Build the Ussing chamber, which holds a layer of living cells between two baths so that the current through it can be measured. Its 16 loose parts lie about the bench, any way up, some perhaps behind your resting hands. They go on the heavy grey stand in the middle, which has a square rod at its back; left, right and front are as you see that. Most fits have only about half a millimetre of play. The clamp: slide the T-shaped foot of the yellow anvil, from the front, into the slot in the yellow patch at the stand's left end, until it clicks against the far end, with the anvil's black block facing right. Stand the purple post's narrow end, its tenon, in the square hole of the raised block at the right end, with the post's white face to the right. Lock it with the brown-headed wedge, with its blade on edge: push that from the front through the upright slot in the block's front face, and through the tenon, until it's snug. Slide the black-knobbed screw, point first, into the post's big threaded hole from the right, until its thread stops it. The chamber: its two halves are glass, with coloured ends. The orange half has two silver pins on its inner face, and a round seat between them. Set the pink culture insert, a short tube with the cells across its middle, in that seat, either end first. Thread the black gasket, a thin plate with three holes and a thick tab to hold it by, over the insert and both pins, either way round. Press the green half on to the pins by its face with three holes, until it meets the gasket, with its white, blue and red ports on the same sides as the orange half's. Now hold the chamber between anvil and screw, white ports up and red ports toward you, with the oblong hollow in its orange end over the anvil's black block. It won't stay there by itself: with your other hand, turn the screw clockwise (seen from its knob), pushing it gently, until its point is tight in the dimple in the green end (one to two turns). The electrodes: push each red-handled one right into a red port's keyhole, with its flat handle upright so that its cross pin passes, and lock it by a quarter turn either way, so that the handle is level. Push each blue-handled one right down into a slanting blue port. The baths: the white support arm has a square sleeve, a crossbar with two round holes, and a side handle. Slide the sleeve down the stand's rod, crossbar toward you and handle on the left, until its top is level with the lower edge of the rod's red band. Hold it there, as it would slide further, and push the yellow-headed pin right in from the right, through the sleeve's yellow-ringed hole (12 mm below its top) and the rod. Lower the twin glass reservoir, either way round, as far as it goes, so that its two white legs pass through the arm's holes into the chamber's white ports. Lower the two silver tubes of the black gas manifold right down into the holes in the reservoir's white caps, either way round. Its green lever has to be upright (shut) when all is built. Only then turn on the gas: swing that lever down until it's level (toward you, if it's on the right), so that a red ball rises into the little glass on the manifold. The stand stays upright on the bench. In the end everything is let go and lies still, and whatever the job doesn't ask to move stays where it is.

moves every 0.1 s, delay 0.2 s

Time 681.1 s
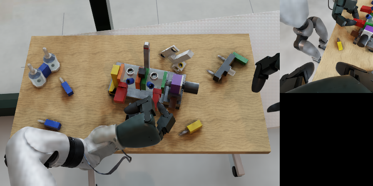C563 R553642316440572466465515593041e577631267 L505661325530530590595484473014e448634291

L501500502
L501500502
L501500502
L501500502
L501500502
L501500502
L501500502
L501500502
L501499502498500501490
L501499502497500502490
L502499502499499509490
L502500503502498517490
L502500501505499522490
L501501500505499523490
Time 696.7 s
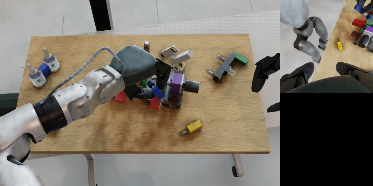C563 R553642316440572466465515593041e577631267 L504649330547587482576472559013e441622291

hold
L500501501503500501490
L500502502505500502490
L499503502504500502490
L499504501
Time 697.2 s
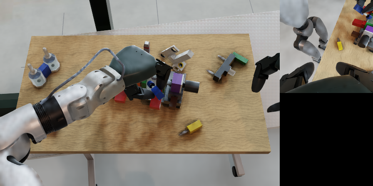C563 R553642316440572466465515593041e577631267 L504649331546587485576470558013e441622291

L500503501
L500503502
L499503503
L499503503
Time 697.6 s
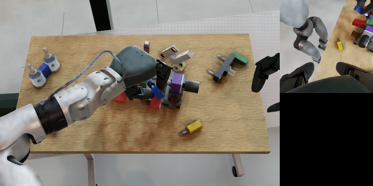C563 R553642316440572466465515593041e577631267 L505650331545588485577470557013e441622291

L498504504
L498506505
L498505505
L499503503
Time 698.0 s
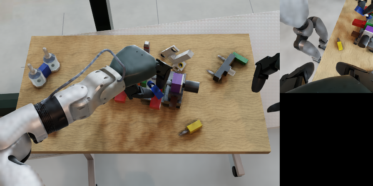C563 R553642316440572466465515593041e577631267 L504651332545588486577470557013e442623291

hold
hold
hold
hold
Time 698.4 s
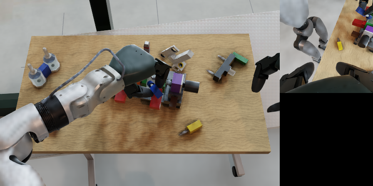C563 R553642316440572466465515593041e577631267 L504651333545588485577470557013e442623291

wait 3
L501498497
L502496494
L502496495
L501496497
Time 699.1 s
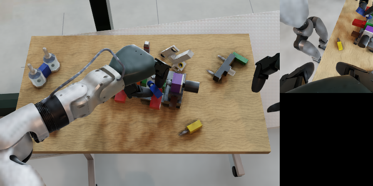C563 R553642316440572466465515593041e577631267 L504652332545588486576471557013e442623291

L500496499
L501496499
L500497500
L500498501
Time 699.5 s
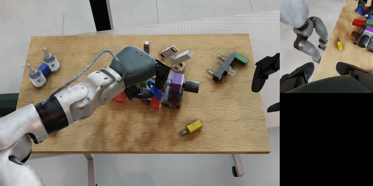C563 R553642316440572466465515593041e577631267 L504651332544589486577471558013e441623291

L500499502
L499499503
L500500503
L500500502
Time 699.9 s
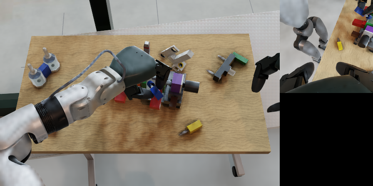C563 R553642316440572466465515593041e577631267 L504651332544588486577471557013e442623291

L499501503
L499503504
L499502503
L499502502
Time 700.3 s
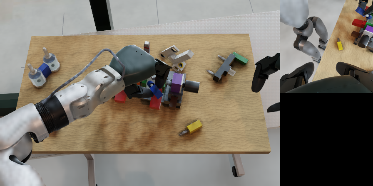C563 R553642316440572466465515593041e577631267 L504652333545588485577471557013e442623291

hold
hold
L499502502
L498503504
L497505506
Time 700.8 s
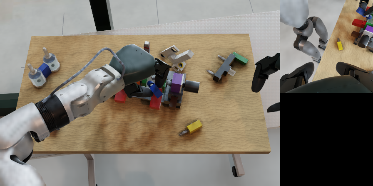C563 R553642316440572466465515593041e577631267 L504652333545588485577471557013e442623291

L497505507499500500490
L497505507
L498505506
L498503504
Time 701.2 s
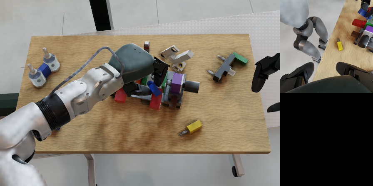C563 R553642316440572466465515593041e577631267 L503654335544588484577471557013e443624292

L499502502
hold
L499501501
hold
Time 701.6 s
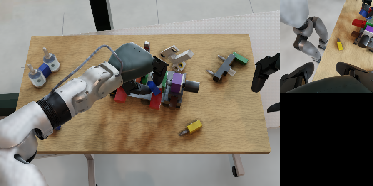C563 R553642316440572466465515593041e577631267 L503654336545588484577471557013e443624292

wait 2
L500501501500499500526
L500501501500499500526
L498496501500500500518
L497490500500501500513
L493483500499499501509
L491477501500497501507
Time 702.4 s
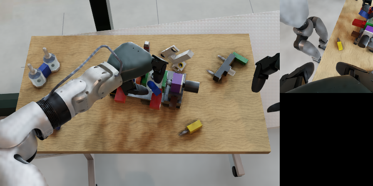C563 R553642316440572466465515593041e577631267 L502654336544589485577472558026e443623291

L482482497498494502510
L473490494497491503510
L459500490497487505508
L450507487496486506507
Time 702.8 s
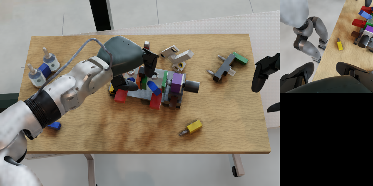C563 R553642316440572466465515593041e577631267 L494649337542590488572475565030e438620288

L444514484496485506506
L443518484496485506506
L442522483495485506505
L442522484496485506505
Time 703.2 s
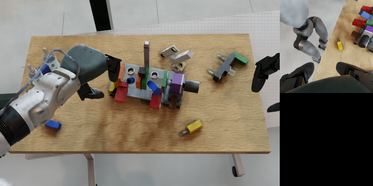C563 R553642316440572466465515593041e577631267 L472653333536593493558484580032e428617278

L444524484496485506505
L446526485496485506505
L453526487496486505505
L456524489496486506505
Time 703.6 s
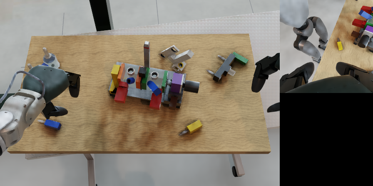C563 R553642316440572466465515593041e577631267 L451662327530595495543492590032e423615269

L469523491497488505505
L477522493497488505505e498510496
L487518495498492503505e499511498
L495510500500496502505
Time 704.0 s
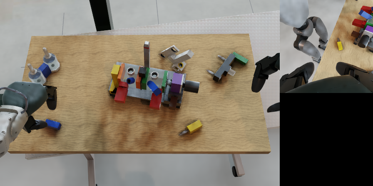C563 R553642316440572466465515593041e577631267 L439671323525597494530498596033e422616266

L499502503501499501505
L498502500
L496501499
L497501499
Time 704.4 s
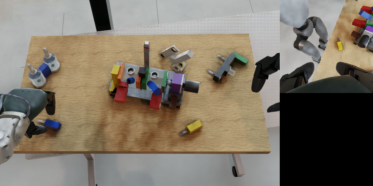C563 R553642316440572466465515593041e577631267 L438673324524597495527498596033e422618266

L498502498
L498502498
L499501499
hold
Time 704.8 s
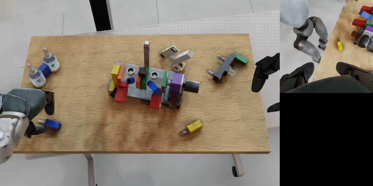C563 R553642316440572466465515593041e577631267 L438674323524597495526499596033e422619266

hold
L500503499
L501506499
L502508499
L502509499
L501507498
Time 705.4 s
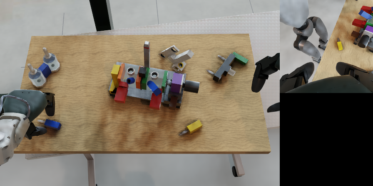C563 R553642316440572466465515593041e577631267 L438675323524597495526498596033e422619266

L500506499
L500505499500500500488
L500506499500500500488
L500504499500500500470
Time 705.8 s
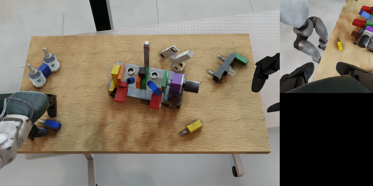C563 R553642316440572466465515593041e577631267 L439677323524597495526498597033e422620266

L500504499500500500473
L501502498499501500485
L500502498499500500490
L500502498499500500490
